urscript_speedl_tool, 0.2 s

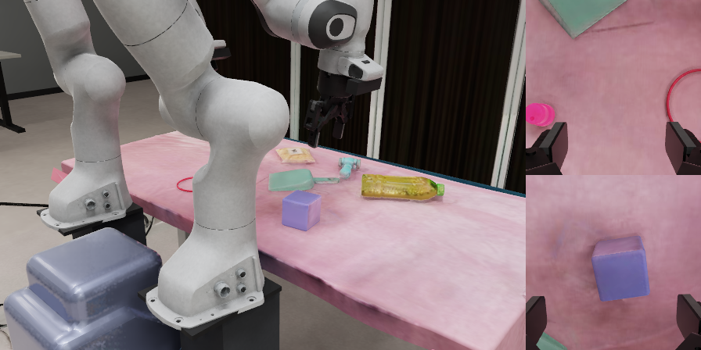R 134 302 1030, -12 99 11, -67 0 -74, 85. L -139 321 1443, 30 92 -26, -64 -1 -77, 65. Camera 517, 0 35 94, 100 1 0

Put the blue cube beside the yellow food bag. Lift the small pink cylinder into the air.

speedl(in_tool([-0.026, 0.011, 0.105, -0.01, -0.18, -0.11]), a=5) # right
rq_move(0) # right
speedl(in_tool([-0.057, -0.090, 0.093, 0.05, 0.40, -0.11]), a=5) # left
rq_move(60) # left
